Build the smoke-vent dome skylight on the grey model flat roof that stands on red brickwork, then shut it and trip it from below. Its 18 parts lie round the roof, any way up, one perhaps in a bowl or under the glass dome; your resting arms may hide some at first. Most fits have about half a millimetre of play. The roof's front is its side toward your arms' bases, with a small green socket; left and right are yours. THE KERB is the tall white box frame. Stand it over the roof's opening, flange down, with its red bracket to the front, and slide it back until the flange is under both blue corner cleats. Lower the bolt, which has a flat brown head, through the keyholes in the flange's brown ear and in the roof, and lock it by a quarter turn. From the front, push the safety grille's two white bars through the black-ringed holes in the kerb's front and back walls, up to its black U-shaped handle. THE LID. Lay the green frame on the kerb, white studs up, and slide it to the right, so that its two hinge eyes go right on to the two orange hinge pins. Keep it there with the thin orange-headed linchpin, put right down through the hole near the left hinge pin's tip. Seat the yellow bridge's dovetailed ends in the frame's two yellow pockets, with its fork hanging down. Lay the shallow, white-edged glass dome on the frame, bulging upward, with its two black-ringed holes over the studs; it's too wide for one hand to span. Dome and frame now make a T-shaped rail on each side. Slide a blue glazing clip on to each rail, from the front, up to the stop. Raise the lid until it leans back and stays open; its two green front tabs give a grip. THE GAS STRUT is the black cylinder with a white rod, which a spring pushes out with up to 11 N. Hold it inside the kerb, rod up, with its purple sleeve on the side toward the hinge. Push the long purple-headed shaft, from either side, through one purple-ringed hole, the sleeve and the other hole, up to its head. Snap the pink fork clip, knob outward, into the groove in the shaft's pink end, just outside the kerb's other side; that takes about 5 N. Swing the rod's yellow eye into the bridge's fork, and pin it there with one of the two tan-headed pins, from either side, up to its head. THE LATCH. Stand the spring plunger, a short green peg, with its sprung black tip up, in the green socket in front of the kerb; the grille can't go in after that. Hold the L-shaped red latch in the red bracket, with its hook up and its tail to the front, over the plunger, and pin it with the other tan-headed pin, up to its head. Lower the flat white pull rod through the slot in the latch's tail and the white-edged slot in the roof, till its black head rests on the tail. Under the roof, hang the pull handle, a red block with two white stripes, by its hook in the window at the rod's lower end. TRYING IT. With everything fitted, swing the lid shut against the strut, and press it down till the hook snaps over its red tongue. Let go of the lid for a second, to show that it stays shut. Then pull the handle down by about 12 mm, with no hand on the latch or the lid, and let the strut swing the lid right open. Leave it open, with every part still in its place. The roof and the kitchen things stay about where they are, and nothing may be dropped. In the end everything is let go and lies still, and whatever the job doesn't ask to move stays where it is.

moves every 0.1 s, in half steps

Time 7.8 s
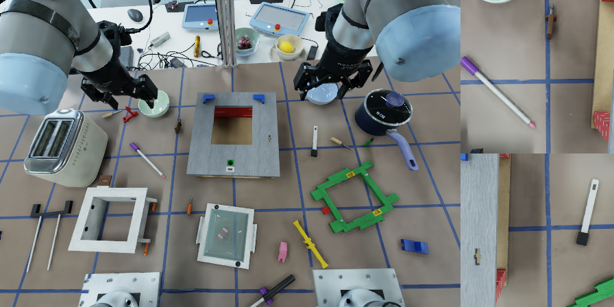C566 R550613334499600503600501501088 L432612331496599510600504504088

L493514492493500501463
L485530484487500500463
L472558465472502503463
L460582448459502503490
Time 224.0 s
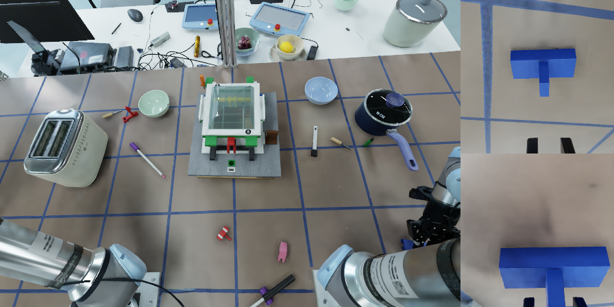C566 R637690245487570430598500483029 L268669266515571431598500521018

R501498503501500498472
hold
R501500503501500498485
R501500503500500500490
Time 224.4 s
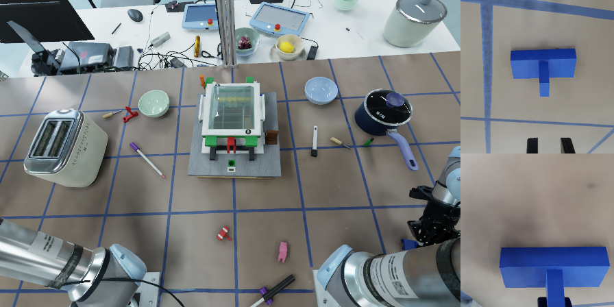C566 R637690246488570430598500483010 L268669266515571431598500521018

R499500502500500500490
R500500500500500500490
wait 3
R500482500
R500464500
R500436500
R499414502
R479424532511492510490
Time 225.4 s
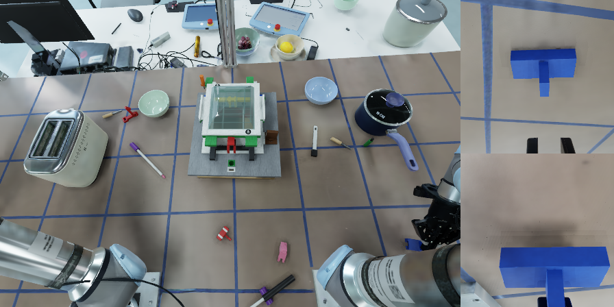C566 R637684246488570430598500483010 L268669266515571431598500521018

R459440560521486521490
R426460602535474534490
R403476633546464543490
R378482657556456550490
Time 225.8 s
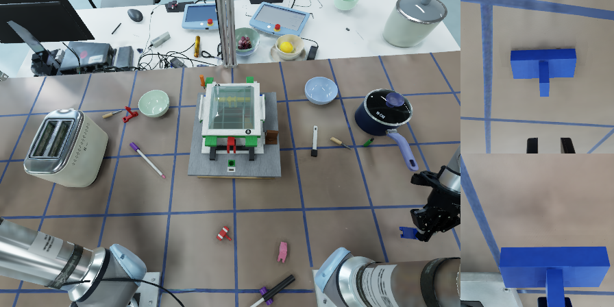C566 R630678256485577438599513492010 L268669266515571431598500521018

R361484671562450556490
R346478675566444557490
R336472677569442556490
R328462671570440554490
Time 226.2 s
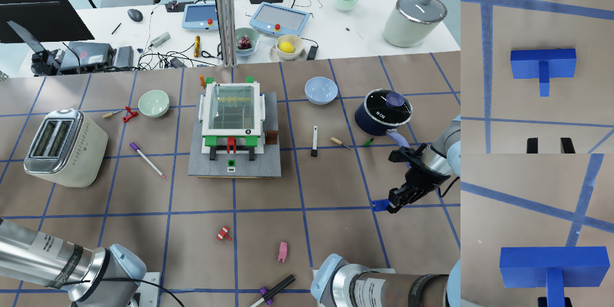C566 R612676277477587456592535520010 L268669266515571431598500521018

R322454664570438554490
R316442655570436553490
R313434647570436553490
R307422635569436550490
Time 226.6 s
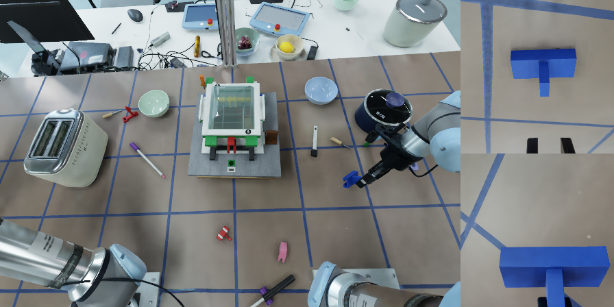C566 R591670296466590474573543553010 L268669266515571431598500521018

R303414625569436550490
R300404612570436548490
R298396602570436548490
R298390587571436546490
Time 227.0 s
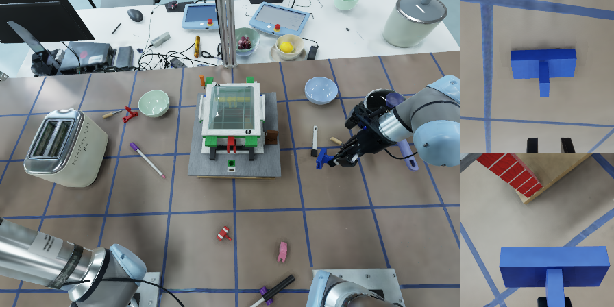C566 R567660310452587489547536581010 L268669266515571431598500521018

R300384575569438545490
R312386558565442541490
R324388546561448539490
R347400535553454533490
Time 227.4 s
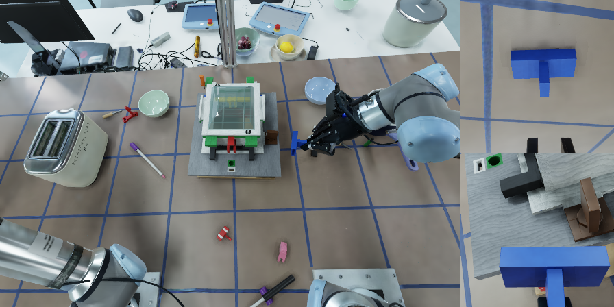C566 R544647318438579499520517596010 L268669266515571431598500521018

R367410524546462530490
R391442522536472523490
R406470522526480516490
R428496522517486510490
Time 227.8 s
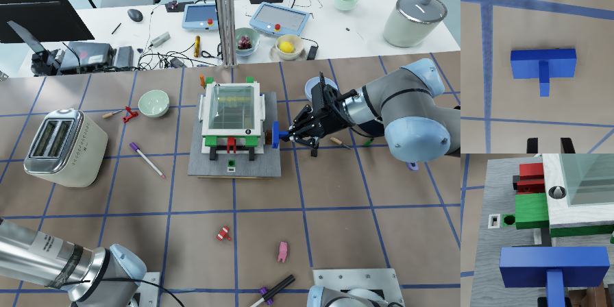C566 R530639321430572502506503600010 L268669266515571431598500521018

R444514520509492504490
R462516515505496503490
R476514509
R487510505
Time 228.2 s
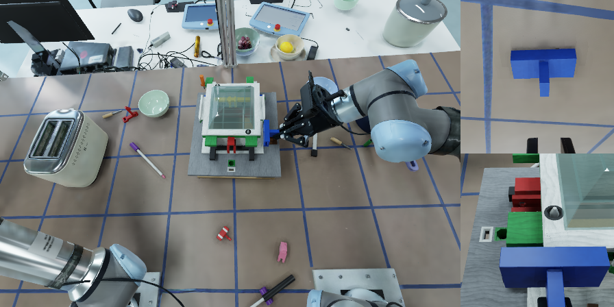C566 R525640323429571503504500600010 L268669266515571431598500521018

R493506501
R497504501
hold
hold
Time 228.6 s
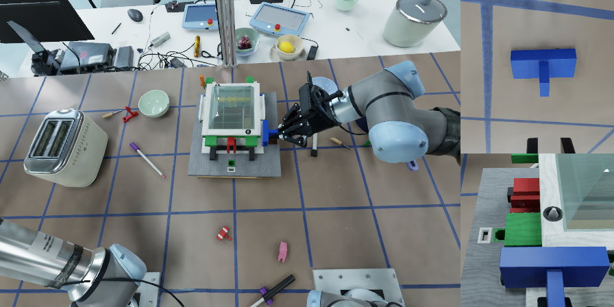C566 R524640323429571503504500600010 L268669266515571431598500521018

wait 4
R500500504
R498502510501498498490
R498502510
R499500511
R501498507
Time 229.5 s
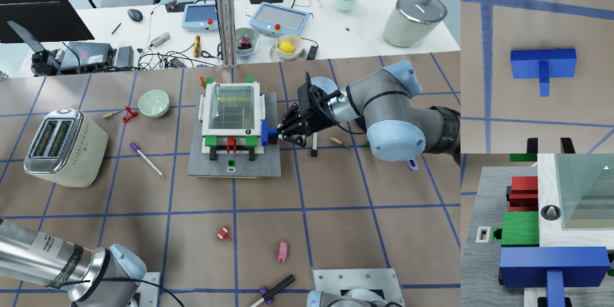C566 R524641324429571502503500600010 L268669266515571431598500521018

R500498504
R501498503
R501498503
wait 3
R501498503
R500498504
R499500506
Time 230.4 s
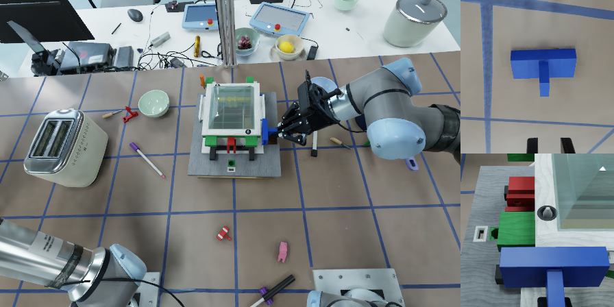C566 R524641325430571503503499600010 L268669266515571431598500521018

R499500506
R499500506
R499500506
R499500506
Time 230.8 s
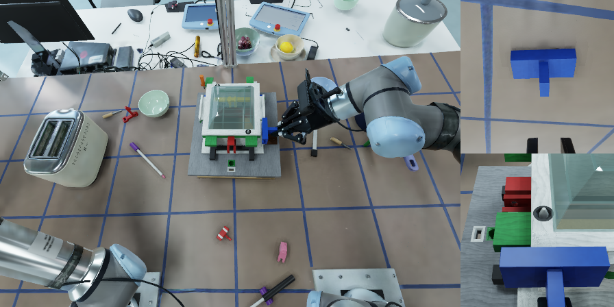C566 R524641326430571503503499600010 L268669266515571431598500521018

R499500506
R499500506
R500500509
R500500509
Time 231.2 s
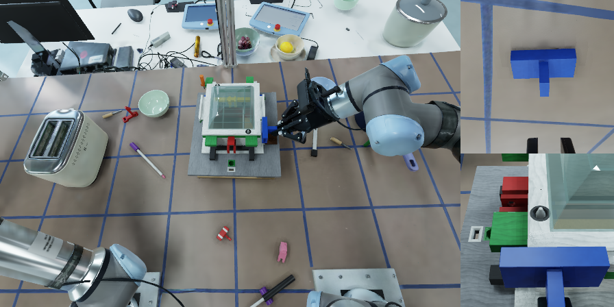C566 R524641327430571502503499600010 L268669266515571431598500521018

R500500509
R500498509
R498498508
R498498508
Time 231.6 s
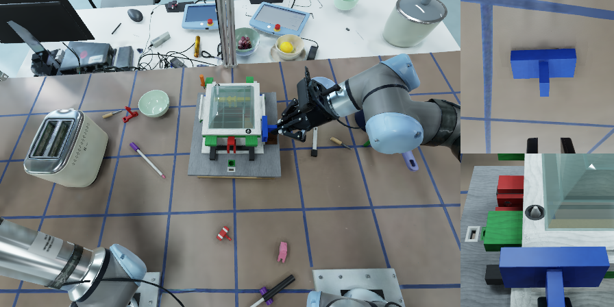C566 R524641328430571502503499600010 L268669266515571431598500521018

R498498508
R500500509
R501500507
R499500506
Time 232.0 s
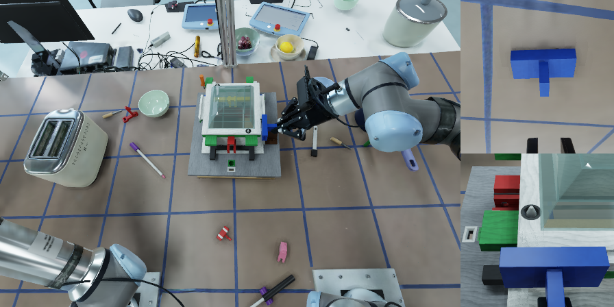C566 R524641329430571502503499600010 L268669266515571431598500521018

hold
hold
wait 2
R501498512
R500500524
